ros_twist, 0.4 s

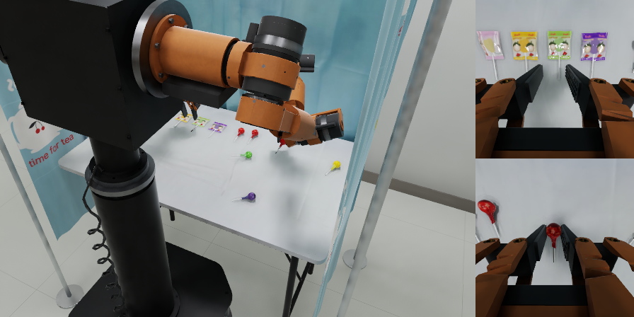R 583 -224 60, 17 -1 -99, -5 -100 1, 23. L 568 158 66, 26 -1 -97, -2 -100 0, 37. Camera -544 -562 902, 71 33 -63, 43 -90 1

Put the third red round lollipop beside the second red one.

right_twist: {linear: {x: 0.091, y: 0.165, z: 0.021}, angular: {x: -0.01, y: -0.24, z: 0.09}}
right_gripper: {position: 0.012}
left_twist: {linear: {x: 0.000, y: 0.000, z: 0.000}, angular: {x: 0.00, y: 0.00, z: 0.00}}
left_gripper: {position: 0.038}
